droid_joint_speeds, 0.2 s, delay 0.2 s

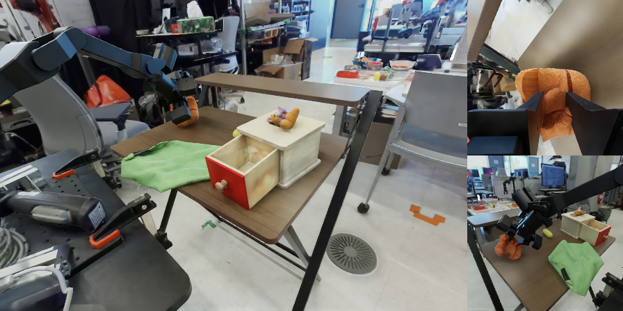R joints 22 158 130 -18 -2 58, 623 265 69, 63 30 -71, -35 -71 -61, 23. Camera 211 -459 341, 55 65 -52, 73 -68 -8

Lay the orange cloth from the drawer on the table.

[0.00, 0.02, 0.05, -0.03, 0.01, 0.00, 0.58]
